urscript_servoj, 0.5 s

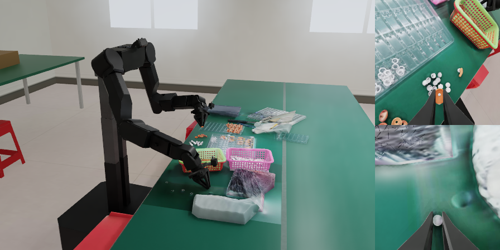R joints -35 19 0 -44 -13 14 47, 593 -382 13, 54 -1 -84, 0 -100 1, 12. L joints 7 -18 -7 97 54 -17 -71, 399 134 102, 34 -67 -66, -50 -72 48, 10. Camera 989 -1731 815, -32 88 -34, 94 34 0
servoj([-0.6109, 0.3350, 0.0024, -0.7617, -0.2327, 0.2383, 0.8251]) # right
rq_move(224) # right
servoj([0.1152, -0.3065, -0.1154, 1.6866, 0.9342, -0.2896, -1.2472]) # left
rq_move(231) # left

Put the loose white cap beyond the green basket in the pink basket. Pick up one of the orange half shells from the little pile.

servoj([-0.6053, 0.3268, -0.0133, -0.9988, -0.2627, 0.2122, 1.0410]) # right
rq_move(235) # right
servoj([0.0911, -0.2206, -0.0952, 1.6987, 1.0283, -0.1442, -1.2153]) # left
rq_move(242) # left
